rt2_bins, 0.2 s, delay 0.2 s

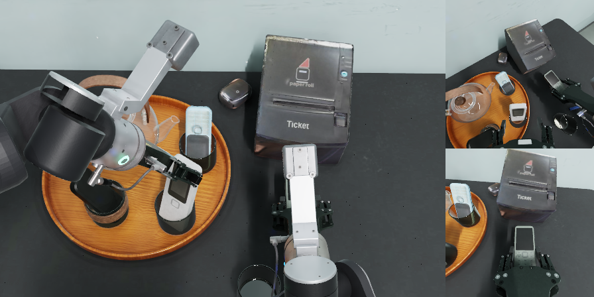R 502 -89 68, 77 -5 -64, 2 -99 10, 47. L 498 105 185, 37 -29 -88, -54 -84 5, 70. Camera 96 16 848, 54 2 -84, 4 -100 0

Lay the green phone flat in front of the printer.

0 128 128 112 132 134 127 243 128 128 127 128 128 128 0
